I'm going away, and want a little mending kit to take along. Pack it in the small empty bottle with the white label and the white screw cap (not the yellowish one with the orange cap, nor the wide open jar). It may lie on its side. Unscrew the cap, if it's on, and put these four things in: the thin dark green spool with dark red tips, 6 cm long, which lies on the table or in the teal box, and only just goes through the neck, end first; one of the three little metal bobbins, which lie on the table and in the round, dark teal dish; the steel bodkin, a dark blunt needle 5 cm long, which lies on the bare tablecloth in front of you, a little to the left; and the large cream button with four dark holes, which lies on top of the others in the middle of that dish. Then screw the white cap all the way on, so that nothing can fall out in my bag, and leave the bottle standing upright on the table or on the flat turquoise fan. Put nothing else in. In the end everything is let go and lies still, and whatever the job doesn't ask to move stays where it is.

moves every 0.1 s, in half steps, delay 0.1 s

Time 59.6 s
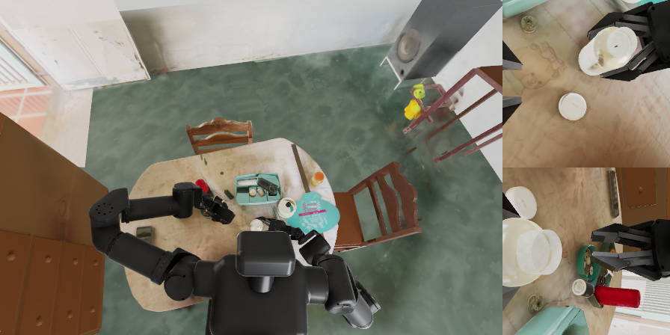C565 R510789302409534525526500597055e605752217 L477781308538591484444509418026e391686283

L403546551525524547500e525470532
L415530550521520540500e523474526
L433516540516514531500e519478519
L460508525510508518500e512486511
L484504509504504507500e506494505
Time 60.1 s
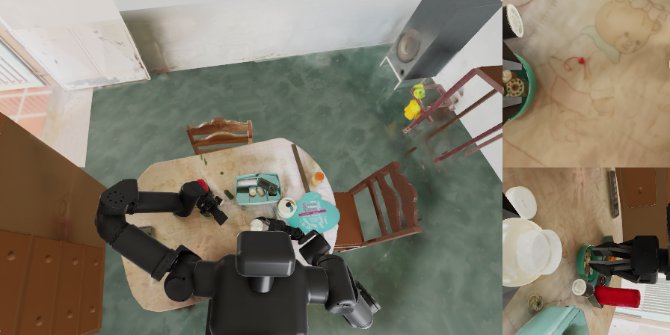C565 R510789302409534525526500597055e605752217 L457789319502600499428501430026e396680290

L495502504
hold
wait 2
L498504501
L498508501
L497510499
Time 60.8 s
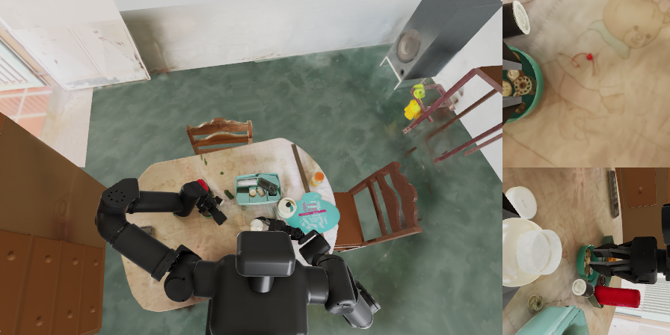C565 R510789302409534525526500597055e605752217 L455790320500600501428501431026e397679291

L497512499
L497512499
L499512498
L499510498
L499510498
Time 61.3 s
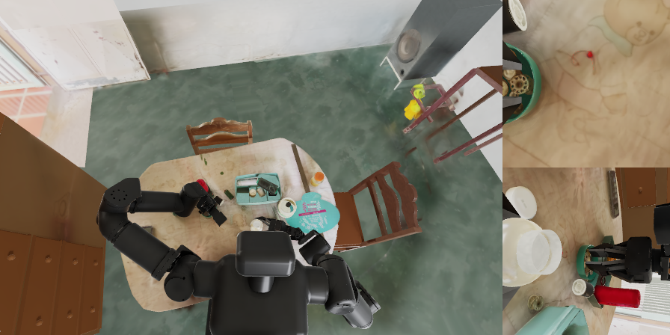C565 R510789302409534525526500597055e605752217 L455792320500600500428500431026e397680292

L499510498
L499512498
L500508500
hold
hold
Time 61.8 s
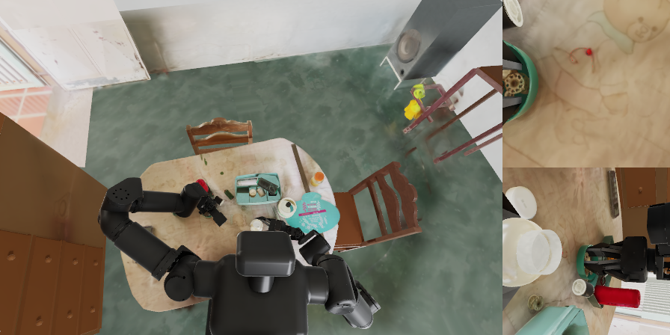C565 R510789302409534525526500597055e605752217 L455794320500600500428500431026e398681293

hold
hold
L500502500500500500474
L500500500500500500474
L499500498500500500482
L499500498500500500482
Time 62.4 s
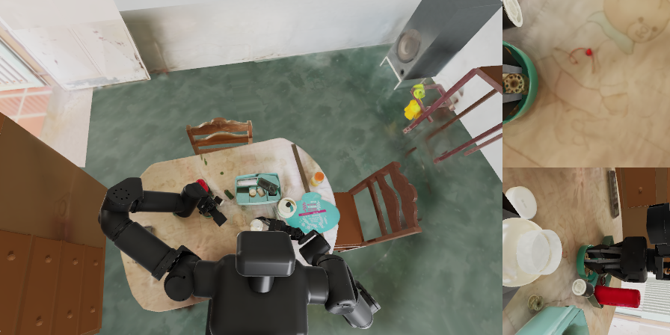C565 R510789302409534525526500597055e605752217 L455794320500600500428500431019e398680293

L500500500500500500482
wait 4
L515464495498508501490
L531428490498514501490
L558420490502524499490
L571434486504532499490
L576440481501536497490
L576440481501536497490
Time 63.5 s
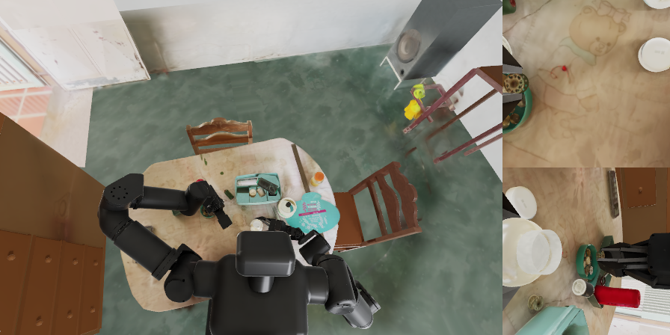C565 R510789302409534525526500597055e605752217 L466780316500600500416499446019e402673294

L576440483502534499490
L576442481502534499490
L576442481502536499490
L576440481502536499490
L546462492502520499490
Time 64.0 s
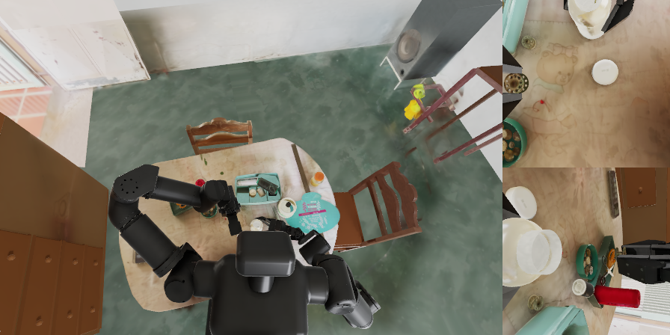C565 R510789302409534525526500597055e605752217 L485765310500600499403500474019e412665301

L515486502502506499490
hold
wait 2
L513504500501508502490e514504512
L545516496501528504490e547518538
L584532482499550504490e584540562
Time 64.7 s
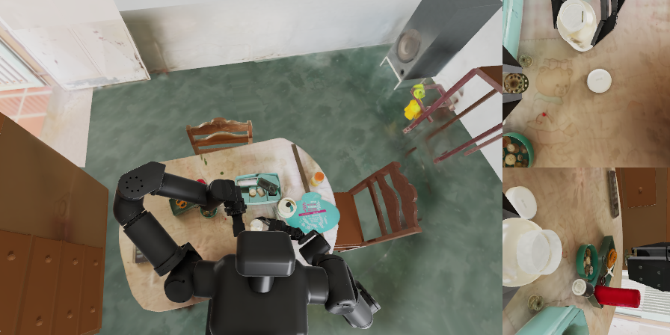C565 R510789302409534525526500597055e605752217 L491763310499600501401499485019e419664304

L613540465498558501490e606560570
L616536455496554495490e599566557
L584522461496536495490e570552535
L538510480497514499490e529526514
L508504493
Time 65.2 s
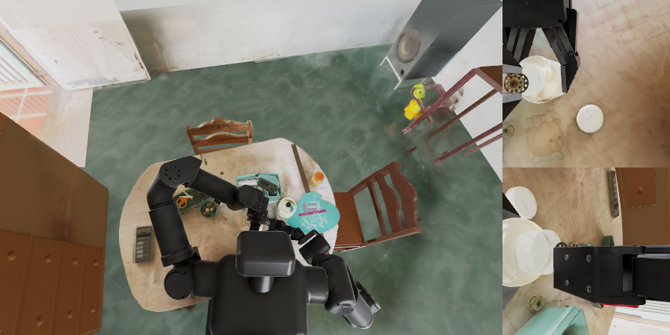C565 R510789302409534525526500597055e605752217 L513770303500600501403499525019e438675316

hold
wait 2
L500500500499500498514
L500500500499500498509
L500500500500500500507
hold
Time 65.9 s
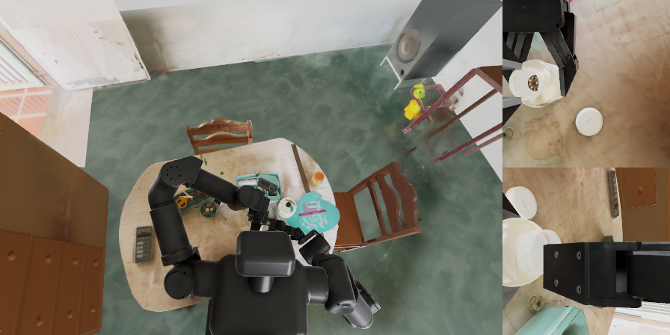C565 R510789302409534525526500597055e605752217 L514770303500600500403500525027e439676317

hold
hold
hold
hold
L475468508
L448436514
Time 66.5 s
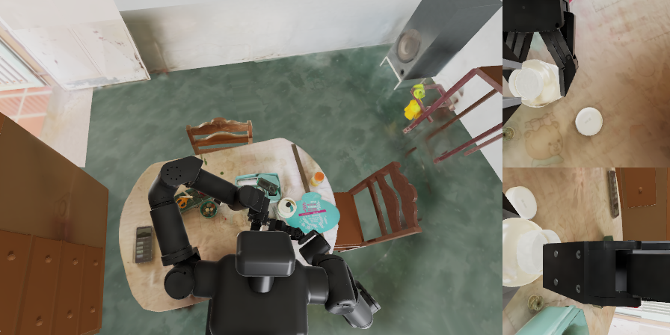C565 R510789302409534525526500597055e605752217 L513769302500600500403500526027e438675317

L466450517
L490482509
hold
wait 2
L497500505501500497500e495500497
L493506519503504495500e484504495
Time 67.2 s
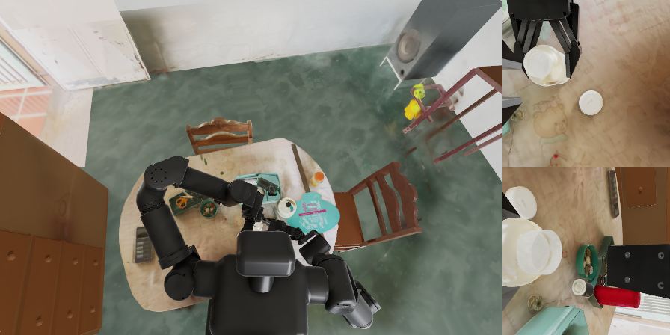C565 R510789302409534525526500597055e605752217 L507762304500600500403500526027e430671313

L486514536505508490500e472508492
L476522551507510487500e460514485
L458530559509512489500e450518480
L439538561510514491500e442520476
L417546555506514494500e438522469
